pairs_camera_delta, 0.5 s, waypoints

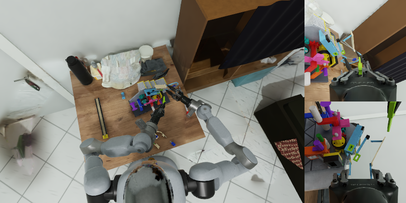R 105 -91 1155, -81 -56 16, 10 -40 -91, 60. L 73 11 1042, 42 -68 60, 65 -24 -72, 10. Camera 1264, -1 -36 -93

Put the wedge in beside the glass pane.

R: position x=+0 y=+0 z=+0 grip=-40 | L: position x=+11 y=+0 z=+59 rotation rx=+1.5 ry=+2.5 rz=-26.0 grip=-10
